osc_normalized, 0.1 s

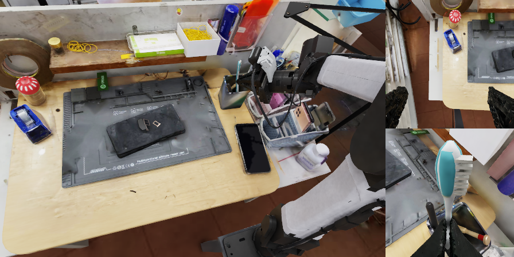R 400 -303 127, 61 58 -55, 76 -62 19, 6. L 274 285 327, 50 2 -87, -1 -100 -2, 94. Camera 53 2 565, 45 -25 -86, -27 -95 13

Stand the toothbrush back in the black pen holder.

[0.002, 0.004, 0.000, 0.000, 0.000, 0.000, 0.45, 0.000, 0.000, 0.000, 0.000, 0.000, 0.000, -1.00]
